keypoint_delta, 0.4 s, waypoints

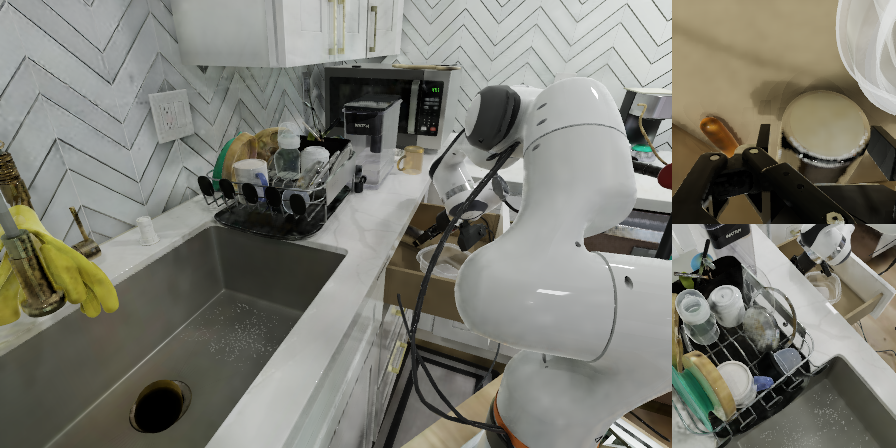R 292 603 1040, -45 77 45, -70 1 -71, 74. Camera 426, 0 46 89, 100 0 0

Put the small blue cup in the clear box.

R497340464589543437549540475
